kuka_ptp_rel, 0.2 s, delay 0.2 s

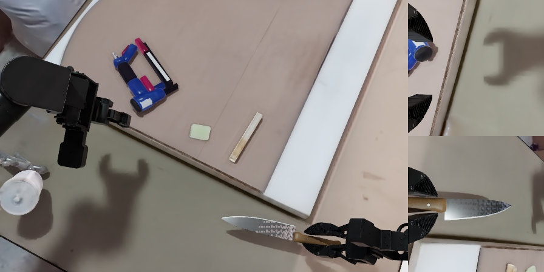R joints -32 -93 68 -120 -37 -1 36, 287 -238 81, 9 68 -72, 99 -14 0, 24. L joints -97 53 -96 -82 -39 -61 -53, 524 289 182, 27 0 -96, 9 100 3, 77. Camera 155 15 1042, 37 3 -93, 9 -100 0

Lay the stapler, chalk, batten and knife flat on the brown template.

R: PTP_REL {A1 -1.06, A2 0.63, A3 -1.12, A4 -0.21, A5 -1.18, A6 2.32, A7 0.91}
R: GRIP(8.9)
L: GRIP(76.7)
